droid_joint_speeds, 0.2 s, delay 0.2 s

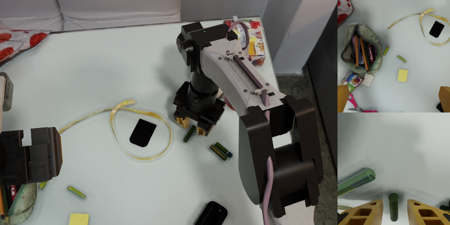R joints 13 140 118 -77 -9 48, 421 -56 18, -17 12 -98, -58 -81 0, 24. L joints 14 77 97 -84 6 12, 272 228 301, 44 0 -90, 0 -100 0, 94. Camera 60 32 786, 46 -4 -89, -9 -100 0

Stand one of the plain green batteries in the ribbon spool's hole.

[0.00, 0.00, 0.00, 0.01, 0.00, 0.00, 0.74, 0.00, 0.00, 0.00, 0.00, 0.00, 0.00, 0.00]
